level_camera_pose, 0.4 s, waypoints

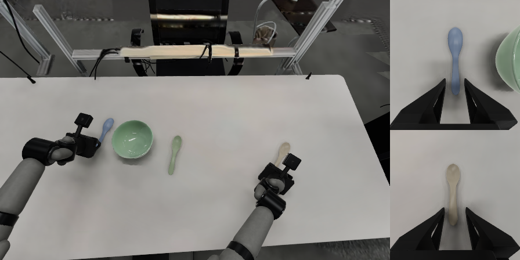R 339 749 157, 41 71 57, 82 0 -58, 45. L -360 734 249, 12 91 40, 96 -1 -26, 39. Base. Camera 772, 3 92 39, 100 -4 0
R585687289541571557582500442045 L410683312512591540596499474039 B500500500

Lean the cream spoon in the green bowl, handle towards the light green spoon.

R586689291541571557582499442000 L407671318514586548596500473040
